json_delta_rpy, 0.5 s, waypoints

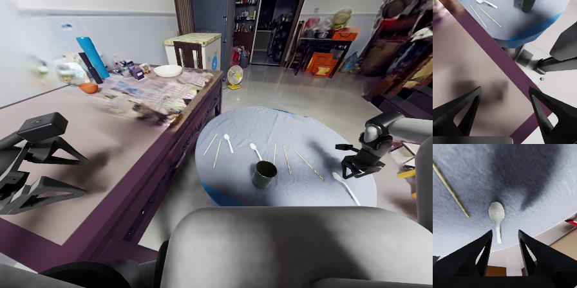R 345 -513 51, -18 -3 -98, 9 -100 1, 48. L 210 360 285, 27 -42 -87, -85 -53 0, 89. Base. Camera 63 62 531, 70 0 -71, 0 -100 0

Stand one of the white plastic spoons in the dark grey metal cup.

{"right": {"position": {"x": 6.7, "y": 22.1, "z": -24.1}, "rotation": {"roll": 0.9, "pitch": 0.1, "yaw": 0.7}, "grip": 0.55}, "left": {"position": {"x": 0.8, "y": 0.6, "z": -0.1}, "rotation": {"roll": 0.1, "pitch": -0.2, "yaw": -0.2}}, "base": {"forward": 0.1, "left": 0.1, "turn_left": 0.1}}
